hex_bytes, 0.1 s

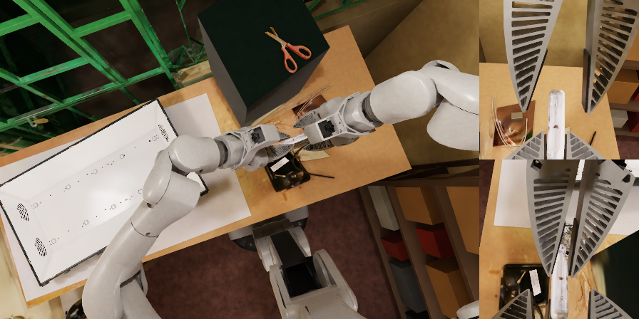R 167 734 126, -32 95 -4, -39 -9 91, 51. L 127 755 112, 70 69 19, 34 -8 -94, 16. Camera 1167, 0 100 9, 100 0 0

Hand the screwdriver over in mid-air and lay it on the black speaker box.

80080080080C80A7F4E9D800800800800800800FFF
